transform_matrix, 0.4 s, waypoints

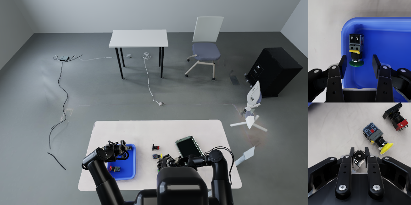R 339 36 81, 31 44 -84, 82 -58 0, 21. L 431 307 81, 38 -6 -92, -92 -13 -37, 49. Camera -44 71 1294, 62 1 -78, 2 -100 0
right matrix: 0.487 0.816 0.311 0.339 0.687 -0.578 0.442 0.036 0.540 -0.002 -0.842 0.081; gripper: 0.021
left matrix: 0.092 -0.920 0.382 0.431 -0.990 -0.126 -0.064 0.307 0.107 -0.372 -0.922 0.081; gripper: 0.049

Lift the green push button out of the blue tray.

right matrix: 0.419 0.864 0.280 0.312 0.718 -0.504 0.480 0.083 0.556 0.000 -0.831 0.076; gripper: 0.000
left matrix: 0.097 -0.918 0.384 0.432 -0.990 -0.129 -0.059 0.319 0.104 -0.375 -0.921 0.080
